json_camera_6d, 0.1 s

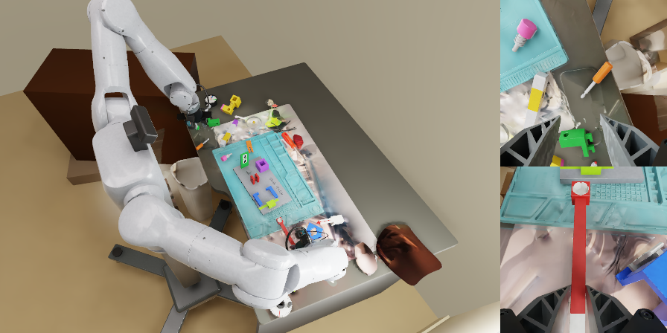R 158 282 1105, -22 9 97, 90 -37 24, 12. L -212 -171 1324, 13 41 90, -99 6 12, 35. Camera 1118, 0 -57 -82
{"right": {"position": [0.158, 0.282, 1.105], "rotation": [-0.382, -0.924, -0.007, 0.897, -0.372, 0.239], "gripper": 0.012}, "left": {"position": [-0.212, -0.171, 1.324], "rotation": [0.001, 0.911, -0.412, -0.991, 0.055, 0.119], "gripper": 0.035}}

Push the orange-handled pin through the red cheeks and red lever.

{"right": {"position": [0.158, 0.282, 1.105], "rotation": [-0.382, -0.924, -0.007, 0.897, -0.372, 0.239], "gripper": 0.000}, "left": {"position": [-0.223, -0.155, 1.334], "rotation": [-0.159, 0.907, -0.390, -0.979, -0.095, 0.179], "gripper": 0.034}}
